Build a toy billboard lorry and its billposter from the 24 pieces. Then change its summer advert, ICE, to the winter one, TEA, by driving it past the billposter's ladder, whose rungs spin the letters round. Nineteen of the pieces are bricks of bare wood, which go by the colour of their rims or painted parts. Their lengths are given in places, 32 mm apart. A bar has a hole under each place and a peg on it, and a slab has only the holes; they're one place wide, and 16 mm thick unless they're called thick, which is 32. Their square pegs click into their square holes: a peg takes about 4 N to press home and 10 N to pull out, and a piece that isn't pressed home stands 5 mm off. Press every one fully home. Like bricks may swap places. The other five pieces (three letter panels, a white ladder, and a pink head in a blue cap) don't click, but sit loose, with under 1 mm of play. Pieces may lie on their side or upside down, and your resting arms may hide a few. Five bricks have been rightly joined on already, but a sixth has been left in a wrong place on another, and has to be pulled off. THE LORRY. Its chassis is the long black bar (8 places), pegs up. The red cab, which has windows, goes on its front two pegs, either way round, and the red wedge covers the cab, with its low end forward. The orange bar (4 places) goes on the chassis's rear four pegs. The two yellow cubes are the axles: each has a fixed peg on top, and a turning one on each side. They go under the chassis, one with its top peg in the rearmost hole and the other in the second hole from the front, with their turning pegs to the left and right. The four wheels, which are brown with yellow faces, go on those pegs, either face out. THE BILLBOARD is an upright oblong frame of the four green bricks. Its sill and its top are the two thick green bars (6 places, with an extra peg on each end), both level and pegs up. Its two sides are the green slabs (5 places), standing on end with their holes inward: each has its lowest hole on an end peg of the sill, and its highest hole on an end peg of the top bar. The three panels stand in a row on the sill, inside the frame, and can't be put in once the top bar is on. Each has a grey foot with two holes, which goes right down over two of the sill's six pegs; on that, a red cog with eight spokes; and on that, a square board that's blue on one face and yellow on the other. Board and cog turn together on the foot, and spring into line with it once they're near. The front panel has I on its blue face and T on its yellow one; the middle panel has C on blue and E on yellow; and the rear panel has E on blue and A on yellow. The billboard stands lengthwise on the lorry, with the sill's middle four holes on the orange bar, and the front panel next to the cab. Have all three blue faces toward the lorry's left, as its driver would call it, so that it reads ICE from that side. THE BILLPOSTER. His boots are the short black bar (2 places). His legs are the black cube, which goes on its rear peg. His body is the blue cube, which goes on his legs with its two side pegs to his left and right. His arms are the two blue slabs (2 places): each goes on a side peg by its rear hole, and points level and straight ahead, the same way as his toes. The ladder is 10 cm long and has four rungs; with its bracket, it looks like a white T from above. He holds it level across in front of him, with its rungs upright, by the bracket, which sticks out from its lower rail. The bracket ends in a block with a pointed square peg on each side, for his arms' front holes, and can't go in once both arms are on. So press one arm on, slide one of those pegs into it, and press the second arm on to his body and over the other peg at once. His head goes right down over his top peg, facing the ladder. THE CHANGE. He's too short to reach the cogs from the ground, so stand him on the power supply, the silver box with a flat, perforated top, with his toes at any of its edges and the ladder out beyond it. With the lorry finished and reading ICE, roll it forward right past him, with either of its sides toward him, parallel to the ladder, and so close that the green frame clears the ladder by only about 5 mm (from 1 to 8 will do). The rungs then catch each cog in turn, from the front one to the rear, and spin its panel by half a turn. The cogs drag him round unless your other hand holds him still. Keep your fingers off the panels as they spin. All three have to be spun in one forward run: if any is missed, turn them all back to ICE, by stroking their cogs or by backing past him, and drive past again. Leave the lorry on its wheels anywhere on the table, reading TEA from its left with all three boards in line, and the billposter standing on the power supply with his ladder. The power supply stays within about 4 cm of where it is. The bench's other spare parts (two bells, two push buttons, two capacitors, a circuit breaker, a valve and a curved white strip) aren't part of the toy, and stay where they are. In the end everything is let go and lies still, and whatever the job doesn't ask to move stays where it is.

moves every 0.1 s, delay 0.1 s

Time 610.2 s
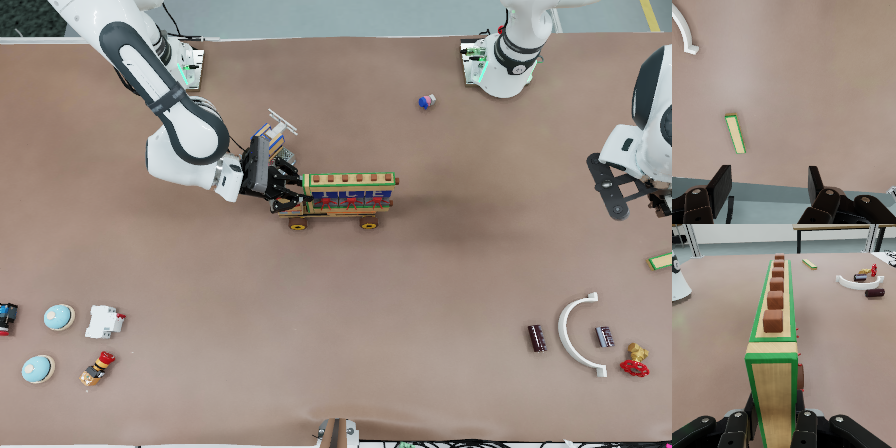C570 R479718352586550501501500400032e373605422 L650680335550585517478494597066e622593440

L536507470498502494500
L539506468498502493500
L545505466498502492500
L536505467498502494500
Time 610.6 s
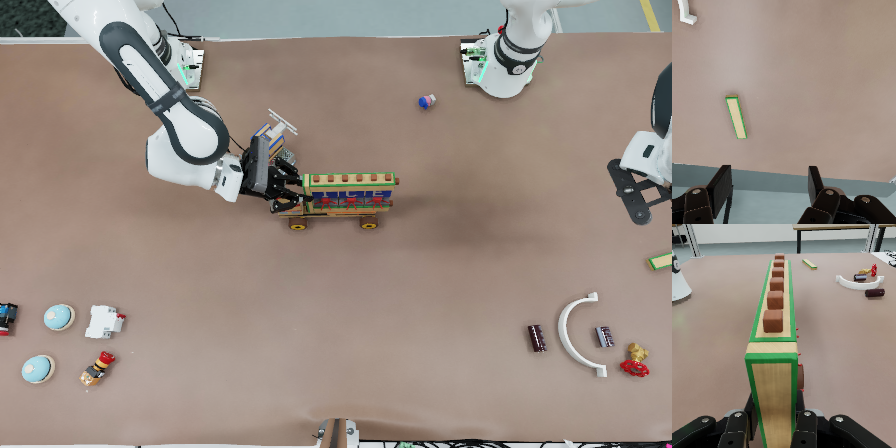C570 R479718352586550501501500400032e373605422 L662681334553583518476494597066e623594438

L537509466498502494500
L539512466498502493500
L544514465498502492500
L535513467498502494500
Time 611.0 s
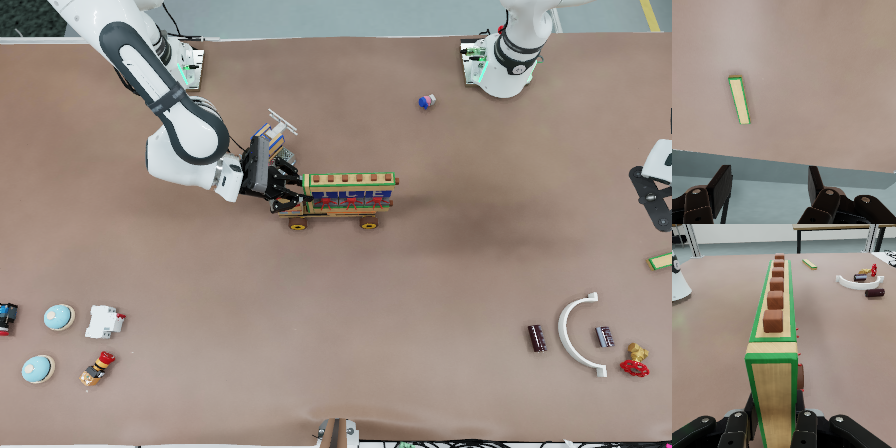C570 R479718352586550501501500400032e373605422 L672682332556581519475494597066e625595435

L535518467498502494500
L536522466498503493500
L540527466498503493500
L532524467498503494500e503516468
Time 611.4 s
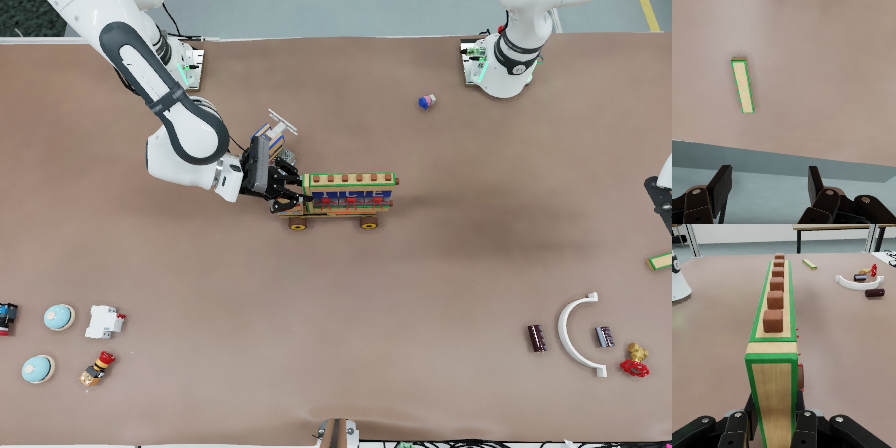C570 R479718352586550501501500400032e373605422 L683687330559578520474495596066e627597430

L530529468498502494500e503518466
L529532467498502493500
L529537467498503492500
L522531468497503493500
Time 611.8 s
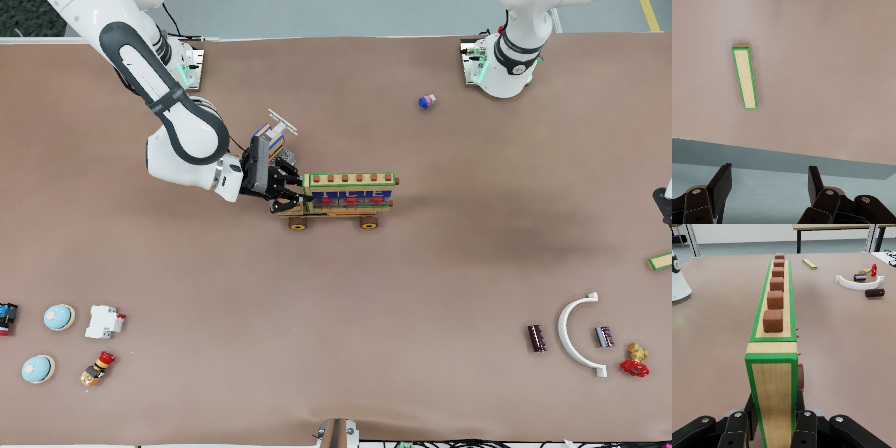C570 R479718352586550501501500400032e373605422 L692695329560577521473495596066e629600425

L520536469497502493500
L518539469497502493500
L520544469496502493500
L516538470496502494500
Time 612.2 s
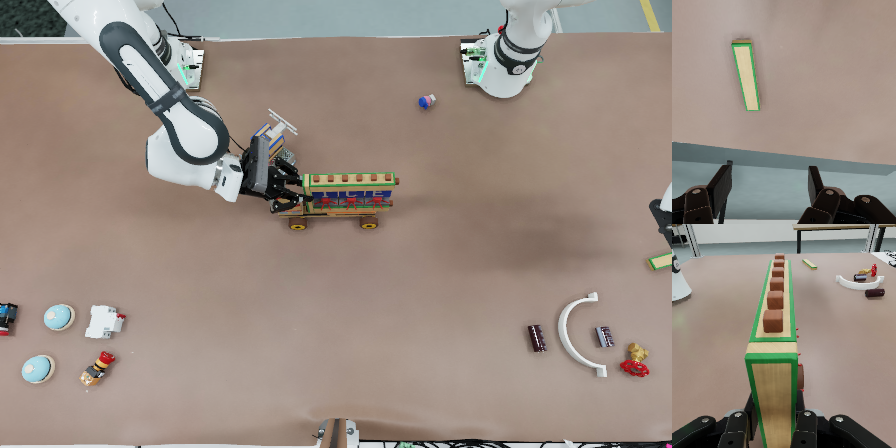C570 R479718352586550501501500400032e373605422 L697705328562575521473495596066e630603420

L516541471496502494500
L515544471496502494500
L515548471496502494500
L512541472497502495500
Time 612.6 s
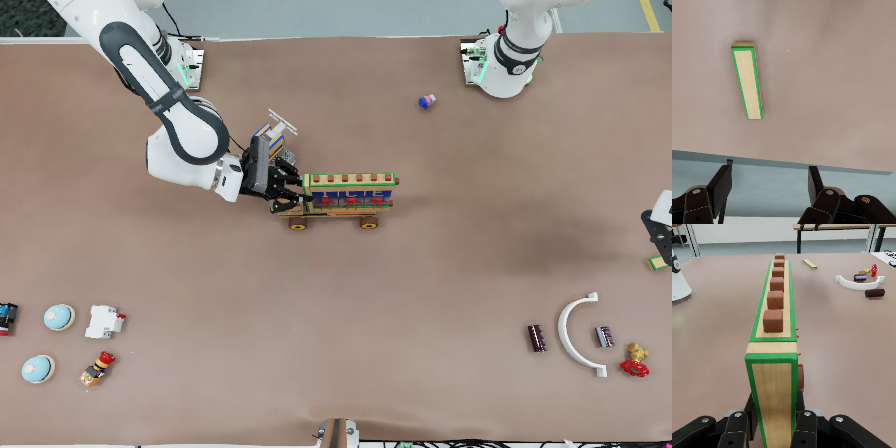C570 R479718352586550501501500400032e373605422 L701716327563574521473496596066e632607415

L513544472497502495500
L514546471496502495500
L515549471496502494500
L513543472496503495500
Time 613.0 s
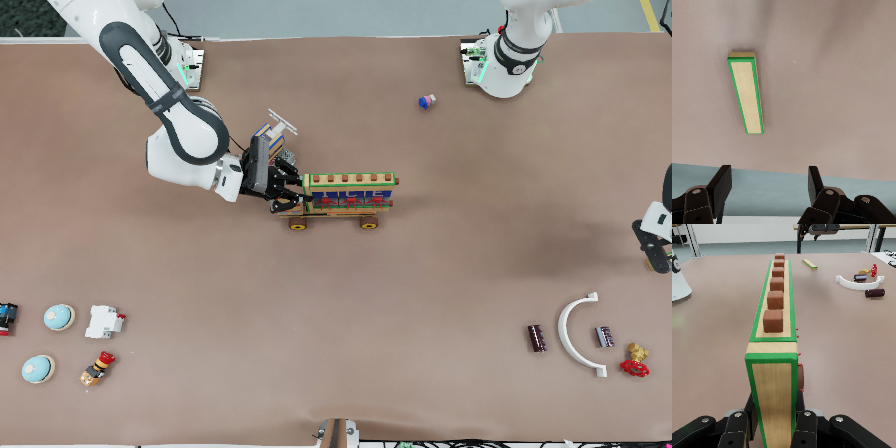C570 R479718352586550501501500400032e373605422 L704727326564574522472496596066e633612409

L511541472496503495500
L509536472496503495500
L509532473496503495500
L508529474496503495500
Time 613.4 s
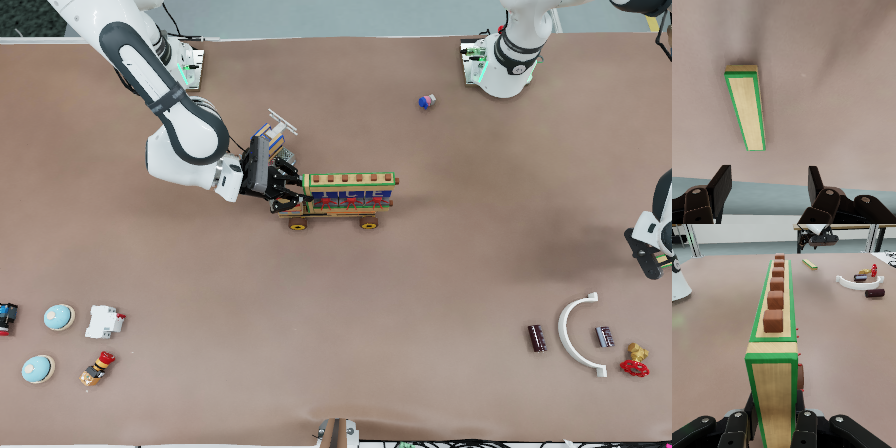C570 R479718352586550501501500400032e373605422 L706735326565573522472496596066e635616405

L507527474496503496500
L506524475496503496500
L505522475496503496500e497522482
L505521476496503496500
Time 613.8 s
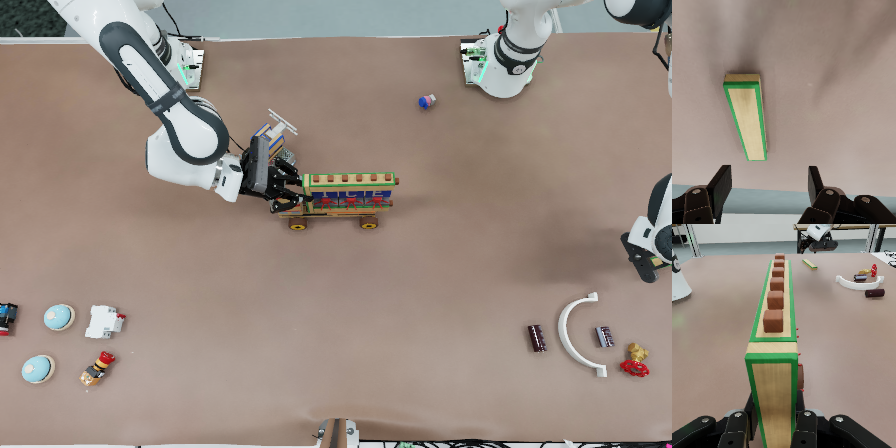C570 R479718352586550501501500400032e373605422 L708740325565572523471496596066e635620402

L504521476496503496500
L502521476496503496500
L500519476496503496500
L499516476497503496500
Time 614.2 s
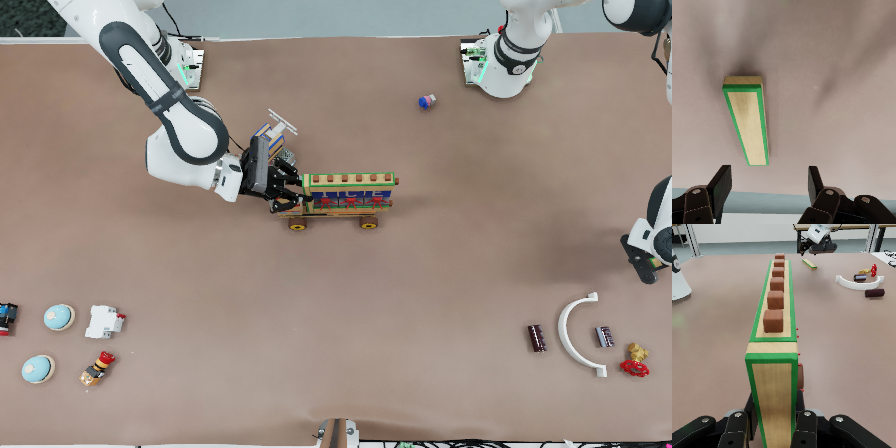C570 R479718352586550501501500400032e373605422 L710743325565572522471496596066e635621401

L499514476497503496500
L499512477496503496500
L499511478497503496500
L499511478497503496500
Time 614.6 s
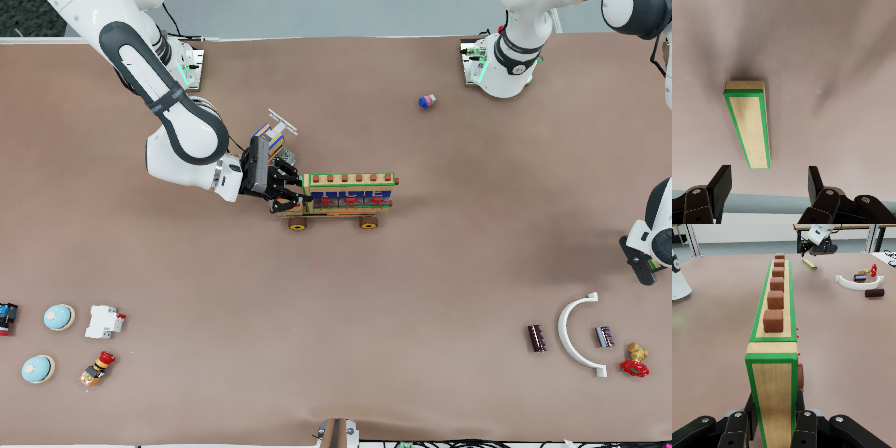C570 R479718352586550501501500400032e373605422 L709744324566572522472497596066e635623400

L499511481497503497500
L500510486498502497500
L501507493
L503502498
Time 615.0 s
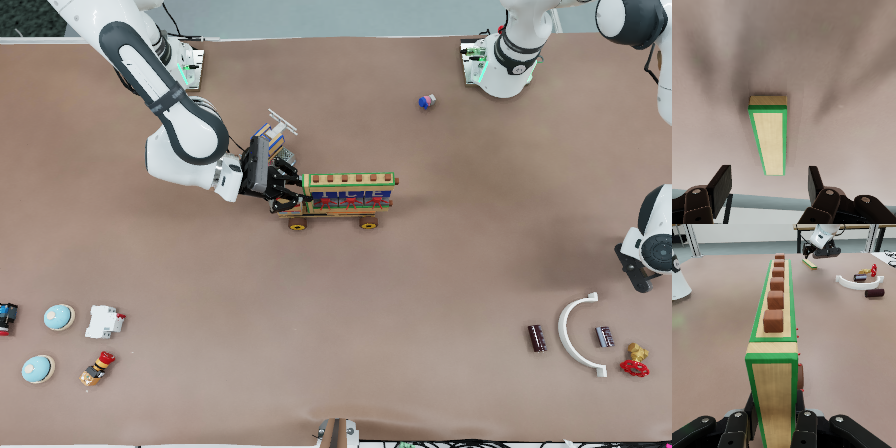C570 R479718352586550501501500400032e373605422 L709746319568571519474500596066e634625398

L502498501
L501496502
L500496503
L498497503
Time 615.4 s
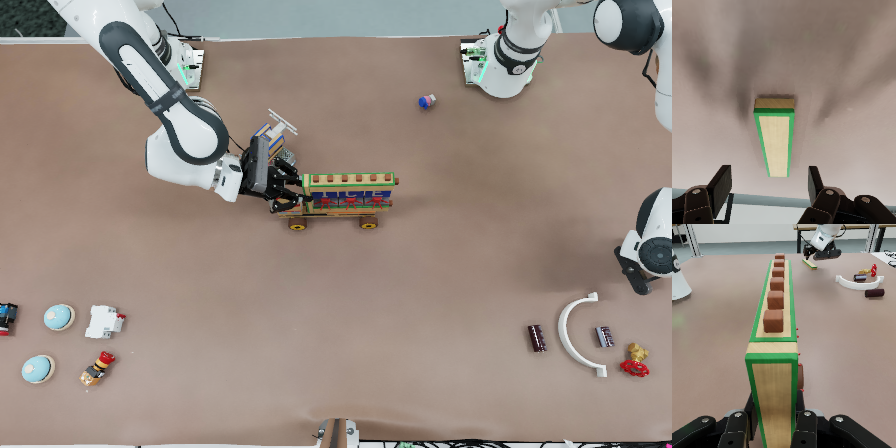C570 R479718352586550501501500400032e373605422 L710747318569570518474501596066e634627397

L498497503
L498497503
L498498503
L498498503
L498499504
L498500504
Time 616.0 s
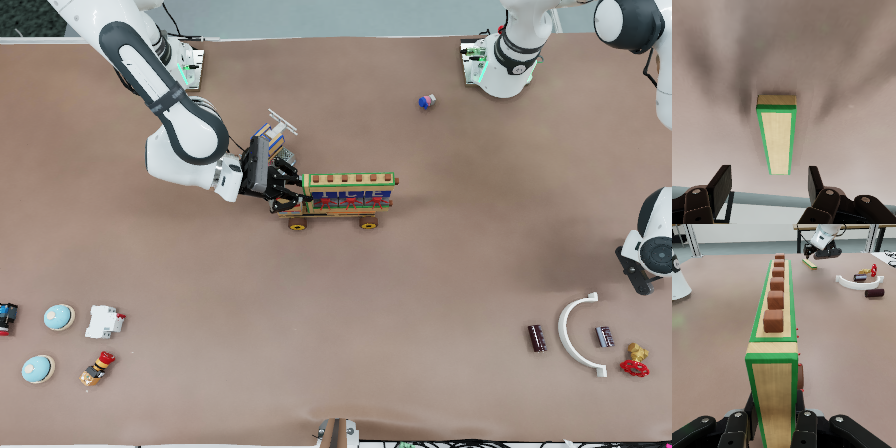C570 R479718352586550501501500400032e373605422 L710746318569570518474501596066e634626397

L498501504
L498501502
hold
hold
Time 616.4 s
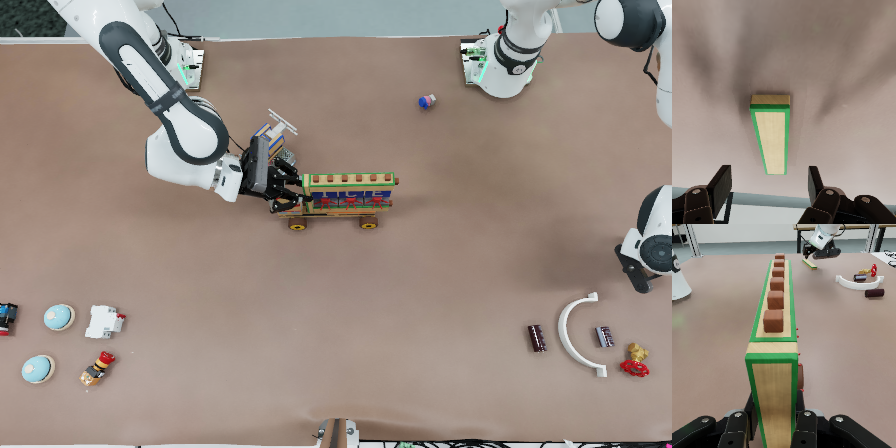C570 R479718352586550501501500400032e373605422 L709746319569570519474500596066e634626397

hold
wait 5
L508507501
L514513503
L518518505
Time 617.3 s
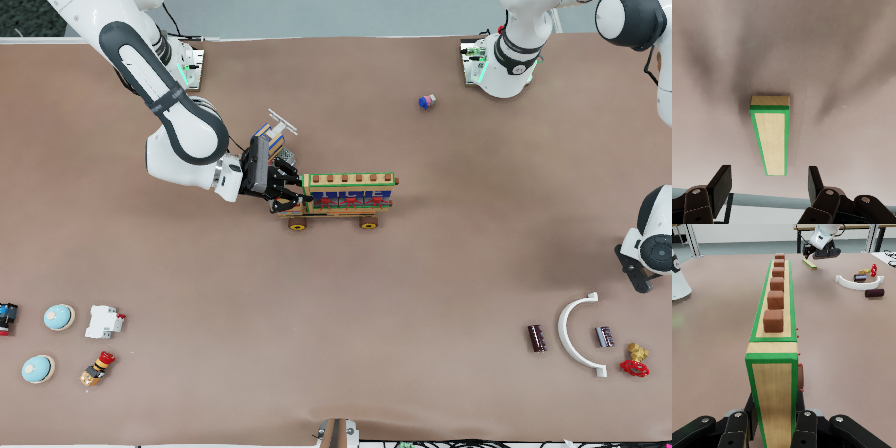C570 R479718352586550501501500400032e373605422 L710746320569571518474501597066e635626398

L516518504
L514519503
L512518501
L511516499
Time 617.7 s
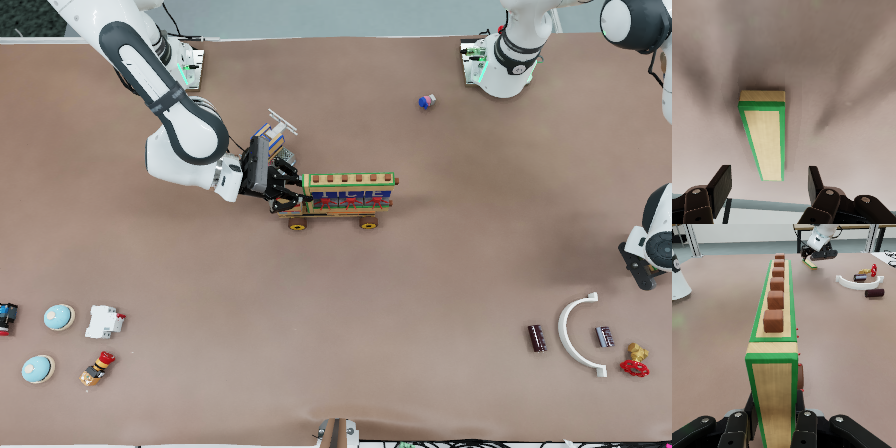C570 R479718352586550501501500400032e373605422 L714750322568571518474500596066e637627397

L511515498
L512514498
L513513497
L514513497
